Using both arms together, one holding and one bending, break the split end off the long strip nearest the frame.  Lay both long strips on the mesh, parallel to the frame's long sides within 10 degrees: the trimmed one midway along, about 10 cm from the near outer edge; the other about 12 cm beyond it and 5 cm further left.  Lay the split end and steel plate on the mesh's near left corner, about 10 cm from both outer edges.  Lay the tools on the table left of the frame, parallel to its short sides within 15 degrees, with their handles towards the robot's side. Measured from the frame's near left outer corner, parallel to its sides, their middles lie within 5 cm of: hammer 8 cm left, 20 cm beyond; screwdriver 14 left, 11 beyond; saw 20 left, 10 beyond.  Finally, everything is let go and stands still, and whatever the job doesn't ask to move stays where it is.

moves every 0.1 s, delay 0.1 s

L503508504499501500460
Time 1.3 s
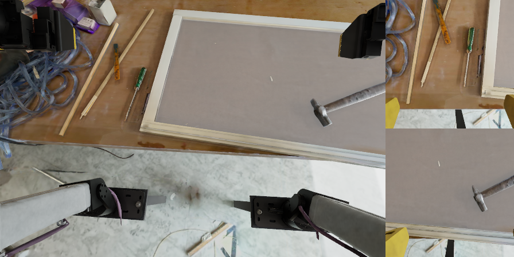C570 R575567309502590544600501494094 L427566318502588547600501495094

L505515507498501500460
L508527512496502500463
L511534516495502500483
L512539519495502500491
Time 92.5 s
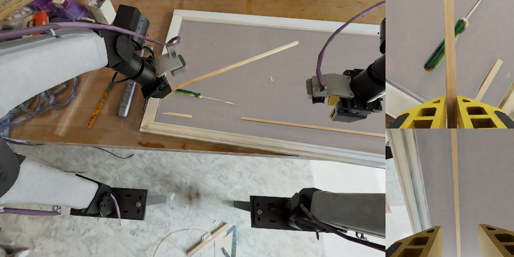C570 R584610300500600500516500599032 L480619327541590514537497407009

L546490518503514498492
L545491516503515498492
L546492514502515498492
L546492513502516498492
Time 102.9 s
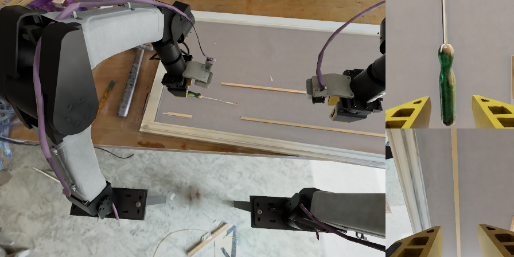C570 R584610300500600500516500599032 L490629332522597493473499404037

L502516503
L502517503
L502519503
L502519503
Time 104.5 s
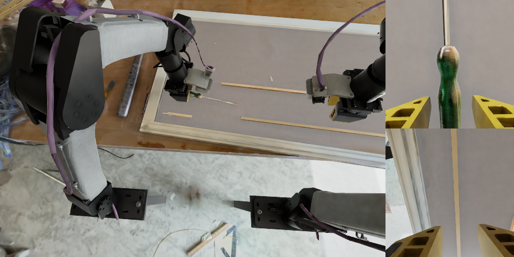C570 R584610300500600500516500599032 L490637332522597493473500404037

hold
hold
L500499500500501500463
L500499500500500500463
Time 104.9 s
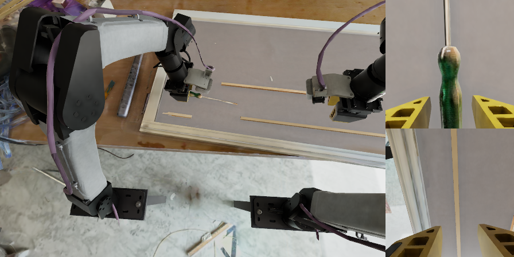C570 R584610300500600500516500599032 L490637333522597494473500404018

L500499500499500500482
L500499500499500500482
L500499500499500500482
L501489500
L500479500
L498464500500499499490
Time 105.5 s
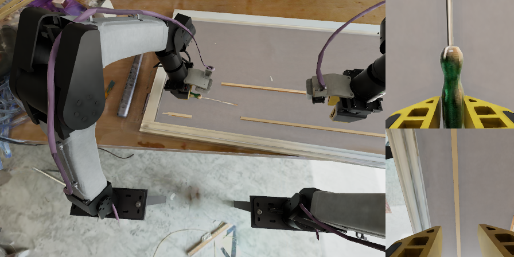C570 R584610300500600500516500599032 L490635332522597493472499404018

L496453499501497499490
L485451495501489499490
L474451494502482499490
L465460493502475499490
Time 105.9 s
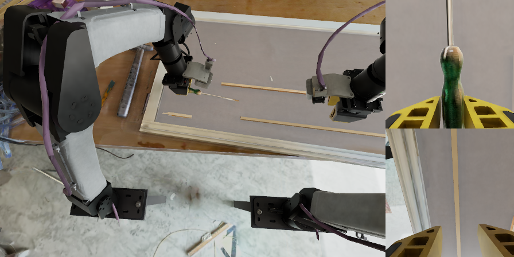C570 R584610300500600500516500599032 L488626332522597494477499403018

L460474490501472499490
L460488488500470500490
L462493491501470500490
L464492496503470500490
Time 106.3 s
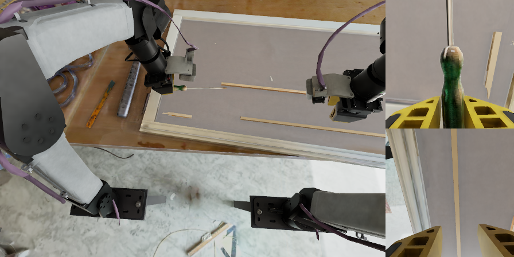C570 R584610300500600500516500599032 L475622327522597497504495400018

L465489499505470499490
L464489500506469499490
L464490499506469499490
L464491499506469500490
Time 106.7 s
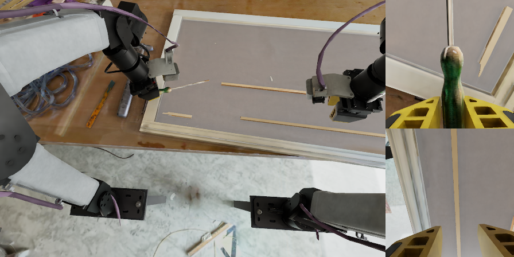C570 R584610300500600500516500599032 L463621324521598503533496406018

L464492499505470500490
L464492499505470500490
L463492499505470500490
L462493498505470500490
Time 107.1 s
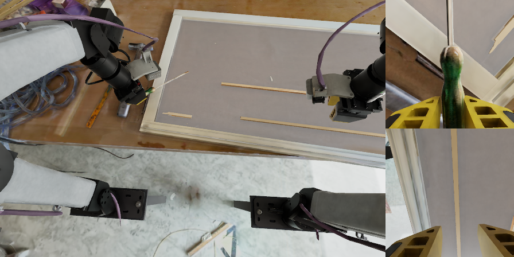C570 R584610300500600500516500599032 L452621321519598509558496419019

L462493497505470501490
L462494497505470501490
L463493497505470501490
L462494497505470501490
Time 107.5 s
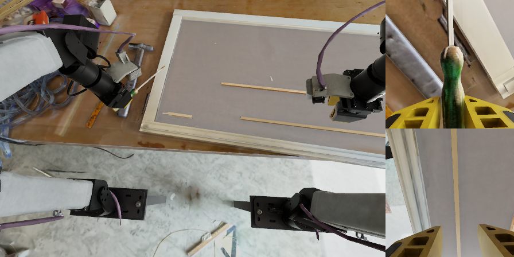C570 R584610300500600500516500599032 L441621318515598513579496439019

L462495497505470502490
L461500496505471502490
L461504496505471502490
L468514498505476502490
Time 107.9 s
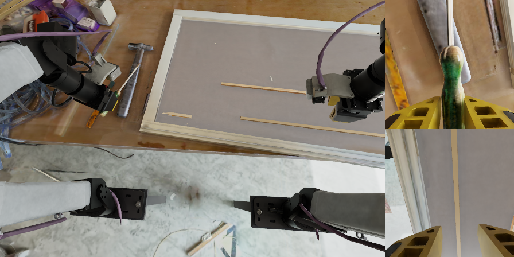C570 R584610300500600500516500599032 L429622315510598516593497464019

L477519501506482502490
L484520505506487502490
L486517507506490503490
L488514510507493503490
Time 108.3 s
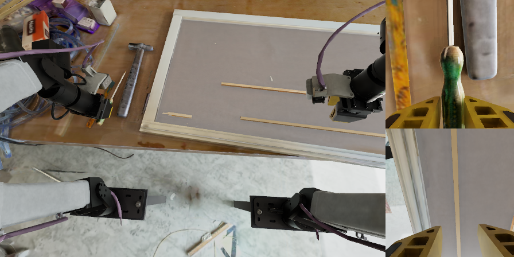C570 R584610300500600500516500599032 L425629312507598517597497477019

L491513509506495503490
L493511508505496502490
L493509508505496502490
L493508507504497502490
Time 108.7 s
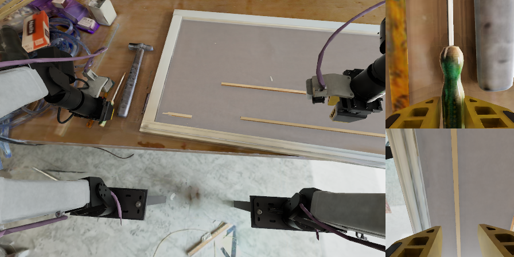C570 R584610300500600500516500599032 L424634313506598519598498479019

L494508506504497502490
L494508505504497502490
L494507505504497502490
L494504505503497502490
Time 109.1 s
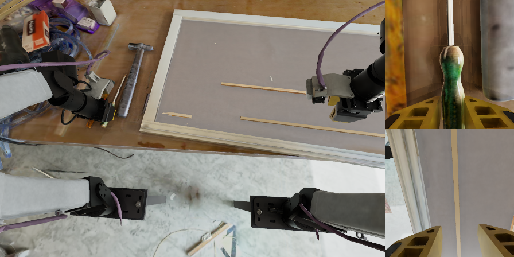C570 R584610300500600500516500599032 L424636313506598519598498479019

L494501505504497502490
L494500505503497502490
L494500504503497502490
L494499504503497502490
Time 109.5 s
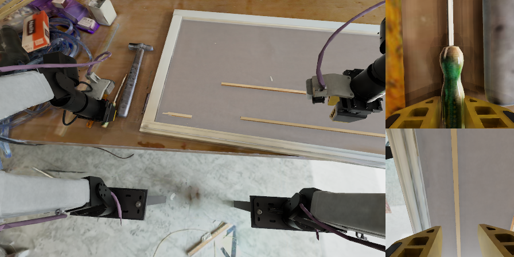C570 R584610300500600500516500599032 L424637314505598520598499479019

L495499503503497501490
L497499502
L498499501
hold
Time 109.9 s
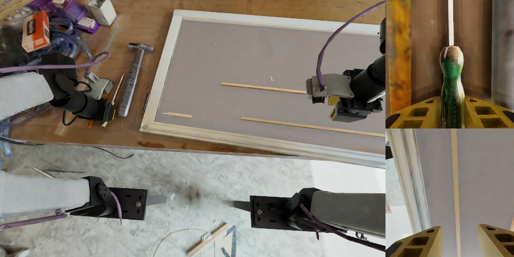C570 R584610300500600500516500599032 L423637315504597522598500481019

hold
hold
hold
hold
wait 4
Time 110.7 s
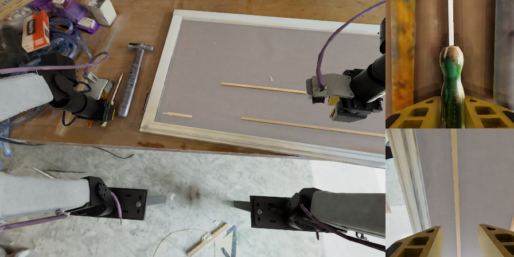C570 R584610300500600500516500599032 L422637315504597523598500482019

hold
L501500499499501500516
L501500500499501500516
L501500500500501500514
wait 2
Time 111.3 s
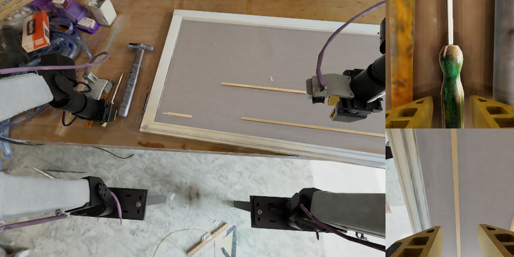C570 R584610300500600500516500599032 L422637314504597522598500482033

hold
L501490501
L501480501
L500465502
L499455504
L489450507500496500500
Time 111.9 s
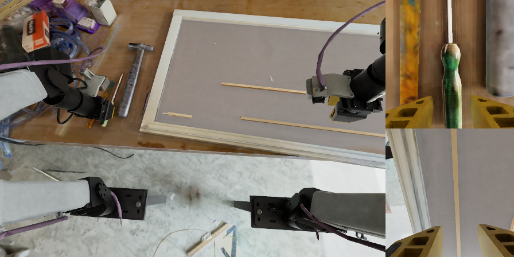C570 R584610300500600500516500599032 L422628316503597524598501482033

L480451508499492499500
L469467510498488499500
L464483511497486498500
L463498512496486497500
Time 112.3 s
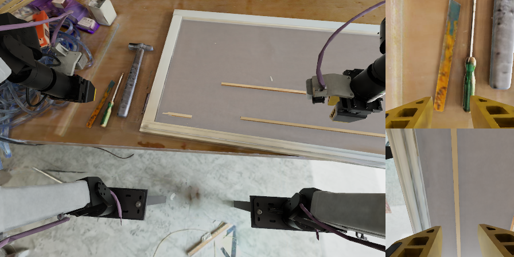C570 R584610300500600500516500599032 L413613321500596529600503492033

L476504508496490497500
L475501512499489498500
L471499517500488499500
L461498523501485499500
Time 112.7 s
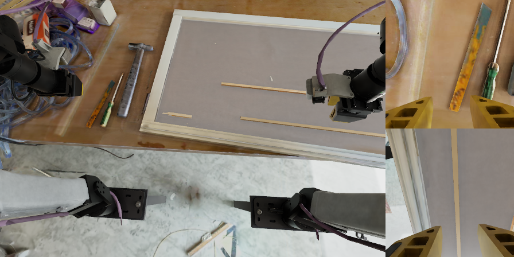C570 R584610300500600500516500599032 L405614324498597526600501503033

L470501518501488499500
L470502516501488499500
L468501518501487500500
L459499524502484500500
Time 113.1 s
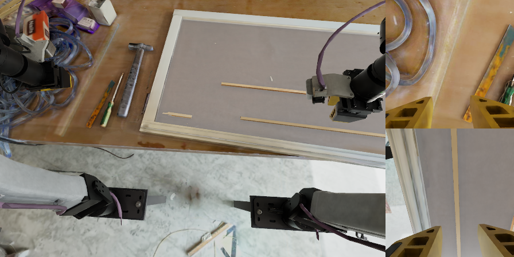C570 R584610300500600500516500599032 L395613329496596527599500515033

L468501518501487500500
L468502516501487500500
L466502517501486500500
L458502522501484501500
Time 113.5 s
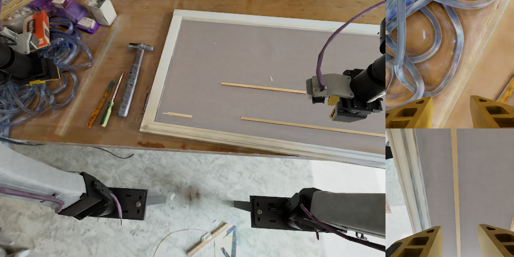C570 R584610300500600500516500599032 L385612335492595529596500527033

L468504516500487500500
L471505513500488500500
L473505512499488499500
L470504514500488500500
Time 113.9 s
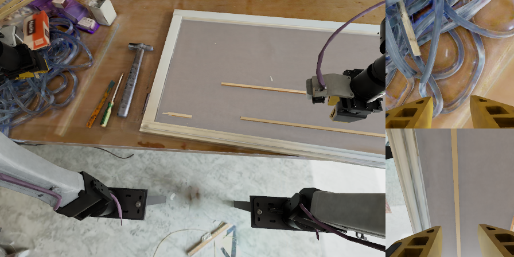C570 R584610300500600500516500599032 L376611340488595529593500538033

L471505512500488500500
L481507506499491499500
L484507505498493499500
L486507506498494499500
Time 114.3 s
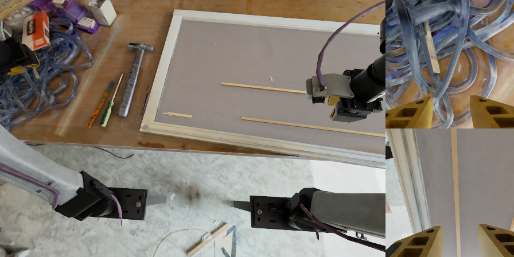C570 R584610300500600500516500599032 L369610343485594529589500546033

L485508506499494500500
L486509505499494500500
L486509504499494500500
L485508506499494500500
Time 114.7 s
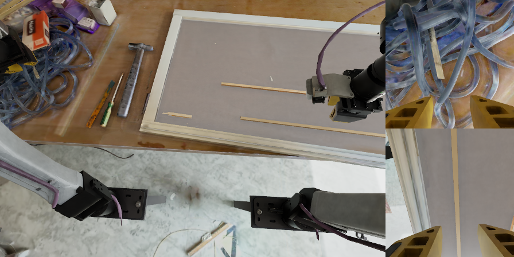C570 R584610300500600500516500599032 L367610345484594529587500549033

L485507506499494500500
L487508504499495500500
L490509502498496499500
L493509500498497499500
